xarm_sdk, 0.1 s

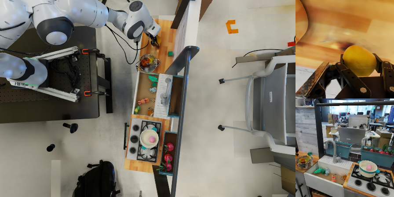R 731 254 44, 35 -14 -93, -1 99 -15, 54. Camera 660 -190 1092, 0 4 -100, 100 -2 0
arm.set_servo_cartesian([731.4, 254.3, 44.4, -170.8, 20.2, -175.9])
arm.set_gripper_position(545)

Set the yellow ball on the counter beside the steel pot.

arm.set_servo_cartesian([740.1, 257.8, 35.3, -171.0, 21.0, -175.9])
arm.set_gripper_position(149)
